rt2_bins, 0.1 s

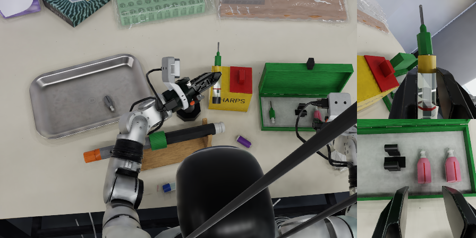R 324 -336 44, 67 -11 -73, -16 -99 0, 35. L 397 -63 186, 45 -89 6, -58 -24 77, 18. Camera -104 74 908, 48 -5 -87, -11 -99 0

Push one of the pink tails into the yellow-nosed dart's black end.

0 130 127 125 128 128 130 141 128 128 128 128 128 128 255
